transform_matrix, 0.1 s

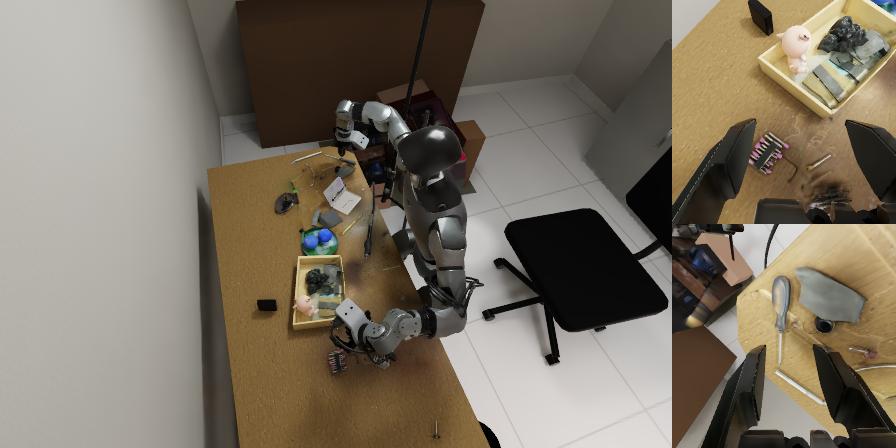R 144 -460 82, -5 -20 -98, 56 80 -19, 37. L 284 249 132, 41 -55 -72, -80 -60 1, 72. Camera 378 626 1079, -11 -59 -80, -98 17 1
right matrix: -0.824 0.564 -0.051 0.144 0.562 0.803 -0.201 -0.460 -0.072 -0.194 -0.978 0.082; gripper: 0.037
left matrix: 0.439 -0.798 0.413 0.284 -0.575 -0.603 -0.553 0.249 0.690 0.005 -0.724 0.132; gripper: 0.072

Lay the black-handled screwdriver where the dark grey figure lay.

right matrix: -0.821 0.569 -0.050 0.138 0.567 0.800 -0.198 -0.474 -0.072 -0.191 -0.979 0.055; gripper: 0.036
left matrix: 0.439 -0.798 0.412 0.284 -0.575 -0.602 -0.554 0.250 0.691 0.006 -0.723 0.132
